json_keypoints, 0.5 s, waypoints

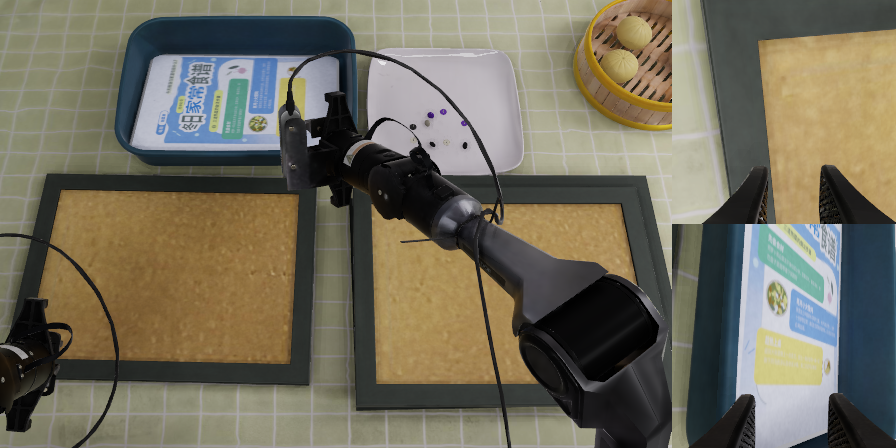R 469 37 118, 63 50 -60, 66 7 75, 29. L 179 347 75, 36 11 -93, 93 -9 35, 21. Camera 3 -7 866, 41 1 -91, 2 -100 0
{"right": {"points": [393.2, -23.1, 189.3, 452.4, 35.0, 99.1, 485.0, 38.3, 136.2]}, "left": {"points": [136.3, 334.5, 186.4, 198.3, 345.6, 82.2, 160.5, 349.3, 68.0]}}

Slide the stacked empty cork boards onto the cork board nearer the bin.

{"right": {"points": [402.8, -79.3, 214.0, 460.4, -24.9, 120.4, 497.3, -29.1, 154.2]}, "left": {"points": [136.2, 334.6, 186.4, 197.8, 345.7, 82.1, 160.7, 349.5, 68.2]}}
